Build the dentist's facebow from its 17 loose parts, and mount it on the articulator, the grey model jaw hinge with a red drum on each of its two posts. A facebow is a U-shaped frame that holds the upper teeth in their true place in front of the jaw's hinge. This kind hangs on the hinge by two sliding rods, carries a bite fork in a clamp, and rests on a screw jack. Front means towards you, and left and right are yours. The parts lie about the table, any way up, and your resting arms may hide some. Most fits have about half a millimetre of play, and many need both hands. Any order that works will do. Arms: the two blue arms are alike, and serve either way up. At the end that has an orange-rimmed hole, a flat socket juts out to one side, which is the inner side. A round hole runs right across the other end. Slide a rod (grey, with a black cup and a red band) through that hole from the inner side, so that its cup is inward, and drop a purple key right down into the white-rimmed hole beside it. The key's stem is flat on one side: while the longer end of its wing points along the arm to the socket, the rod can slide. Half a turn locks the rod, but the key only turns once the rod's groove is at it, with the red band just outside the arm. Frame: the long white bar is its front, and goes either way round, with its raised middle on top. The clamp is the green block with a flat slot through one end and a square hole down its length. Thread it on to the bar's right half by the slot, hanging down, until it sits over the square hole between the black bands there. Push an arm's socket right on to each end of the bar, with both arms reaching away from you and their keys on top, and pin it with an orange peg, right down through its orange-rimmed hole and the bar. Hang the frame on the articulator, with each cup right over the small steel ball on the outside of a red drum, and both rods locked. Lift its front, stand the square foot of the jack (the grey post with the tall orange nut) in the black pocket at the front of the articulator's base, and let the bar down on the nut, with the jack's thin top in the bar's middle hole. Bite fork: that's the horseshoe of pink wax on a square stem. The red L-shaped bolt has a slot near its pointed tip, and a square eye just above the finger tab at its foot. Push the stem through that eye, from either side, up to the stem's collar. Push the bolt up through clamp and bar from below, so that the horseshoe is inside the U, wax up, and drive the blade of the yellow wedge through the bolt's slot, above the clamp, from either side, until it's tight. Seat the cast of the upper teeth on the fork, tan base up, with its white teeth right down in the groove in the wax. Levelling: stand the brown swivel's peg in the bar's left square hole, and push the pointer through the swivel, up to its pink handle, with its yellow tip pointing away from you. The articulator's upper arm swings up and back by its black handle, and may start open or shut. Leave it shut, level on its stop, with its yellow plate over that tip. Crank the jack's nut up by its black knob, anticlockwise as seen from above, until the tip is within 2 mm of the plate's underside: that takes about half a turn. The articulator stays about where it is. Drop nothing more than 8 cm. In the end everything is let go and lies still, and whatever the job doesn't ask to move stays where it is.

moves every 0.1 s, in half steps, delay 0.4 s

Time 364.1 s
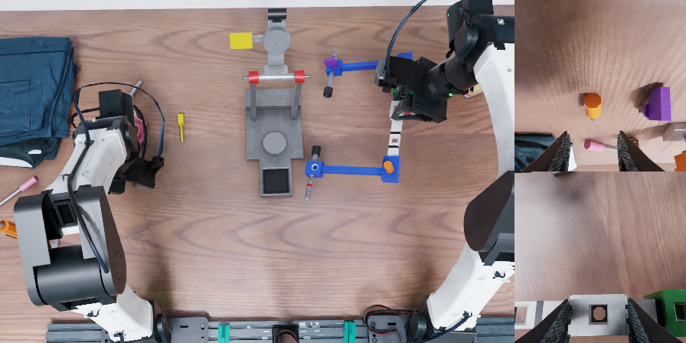C571 R567683340458590509524502597034 L419712317449586497503499400029

L496500497
L496500497
L496500497
L496500497
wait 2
L489512502
L481524507500502502500
L477536506
L478540500496504501500
L482532499494506501500
L486524498496506501500
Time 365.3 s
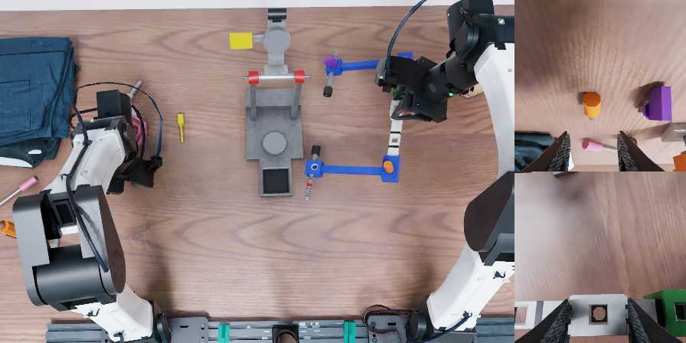C571 R567683340458590509524501597034 L417713318449586498505501400029

L490518500496506501500
L492514499496506501500
L494510499496506501500
L496506499
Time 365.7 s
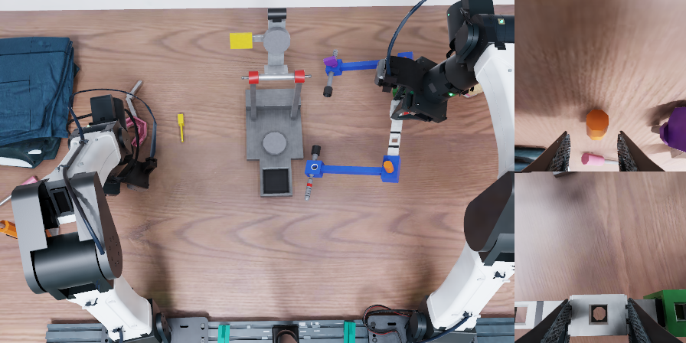C571 R567683340458590509524501597034 L413719318448586497506500400029

L498504500
hold
L500504498498502500500
L499504496498500500500
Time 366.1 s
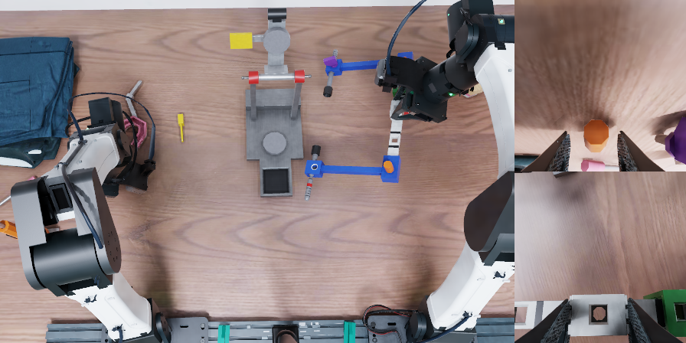C571 R567683340458590509524501597034 L413721318448586497505499400029

L501504496
L501504496
L500504498
L500504498
L500504498
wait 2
L500502498500500500494
L500500498500500500494
L500500500500500500488
L500500500500500500488
L500500500500500500489
L500500500500500500492
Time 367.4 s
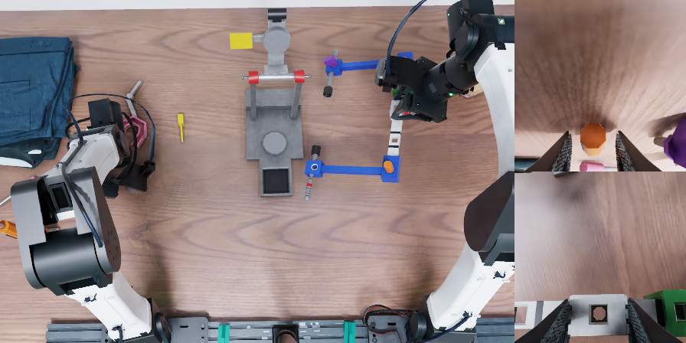C571 R567683340458590509524501597034 L412721317448586496505498400024

L500500500500500500492
L500500500500500500495
L500500500500500500495
L500500502500500500504
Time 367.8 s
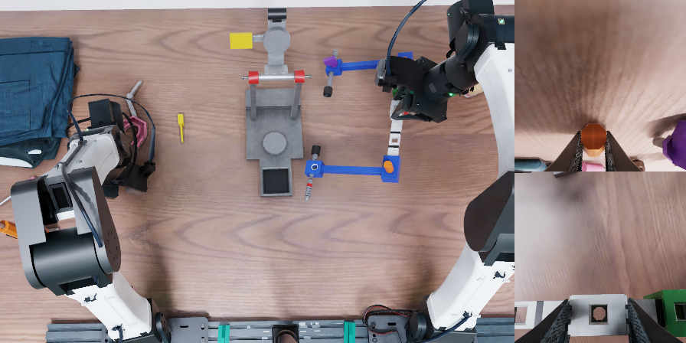C571 R567683340458590509524501597034 L412721317448586496505498400013

hold
hold
hold
R499508496498500502490 L498456514508500501500
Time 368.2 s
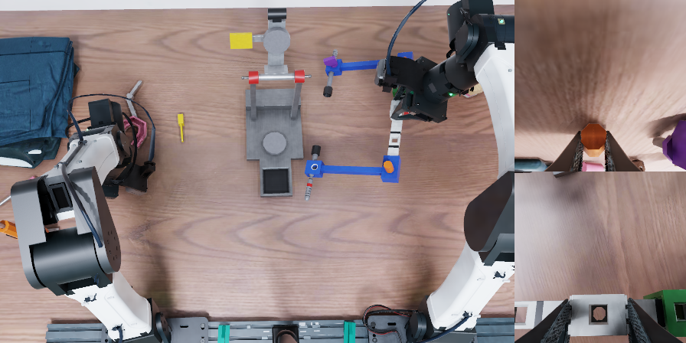C571 R567683340458590509524501597034 L412721317448586496505498400013

R499518492496500501490 L495414528516500503500
R499518492 L516400537523502498500
R500518488494500501490 L536394549534506494500
R488512465494502501490 L574418530538504480500
R478508441495502503490 L610440510538502470500
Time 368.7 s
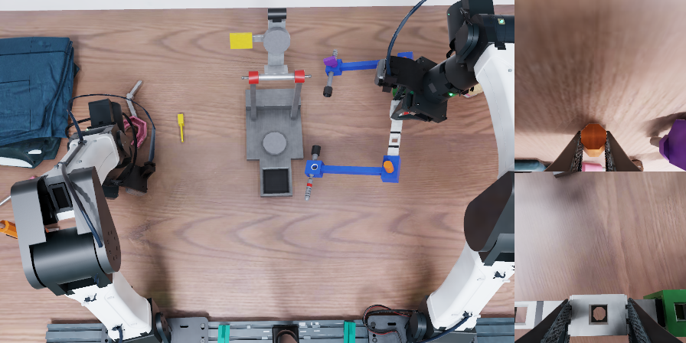C571 R567683340457590509524501597034 L413720316449586493505495400014

R465500414495504505490 L640442503544502457500
R455496400497506506490 L657442500546500447500
R452500392495510507490 L664434505546498439500
R455506388493512507490 L668432504542498434500
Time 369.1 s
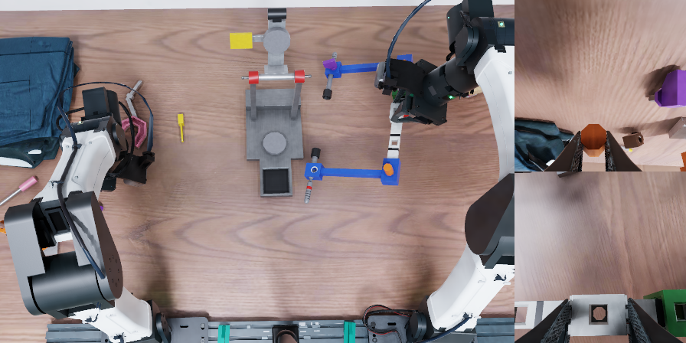C571 R566683336457590509524502597034 L419708319453588506504509401014

R463518388490514508490 L671420508539500430500
R469526389490516508490 L672406513538502426500
R486550410492512511490 L675404511532504422500
R501570429495508515490 L675398509528506422500
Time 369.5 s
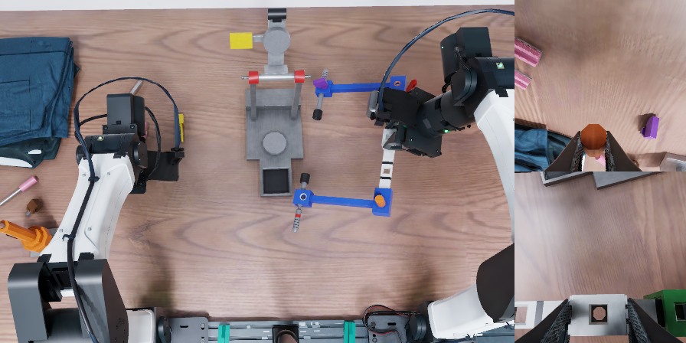C571 R559679319455588512524499597034 L441699319474593526508529405014

R486598465495494526490 L678394506520510420500
R468612486498480536490 L676390503516512420500
R430598492502462545490 L665402499508514424500
R400580478501452551490 L651414495500516431500
